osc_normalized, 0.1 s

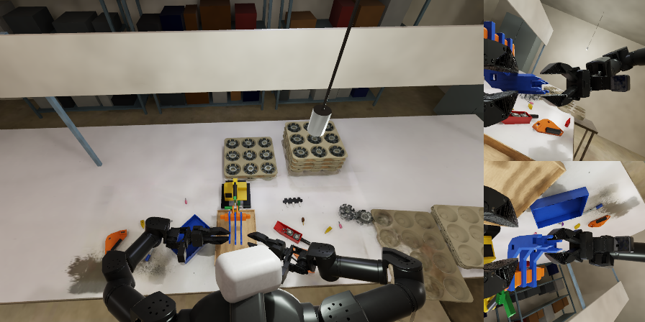R 349 -37 214, 49 85 -22, 42 0 91, 44. L 374 61 211, -3 -100 1, -40 0 -92, 24. Camera -57 16 1258, 64 -3 -77, -5 -100 0

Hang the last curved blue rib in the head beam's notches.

[0.000, 0.000, 0.000, 0.000, 0.000, 0.000, 0.05, -0.005, 0.004, -0.014, 0.000, 0.000, 0.000, 1.00]
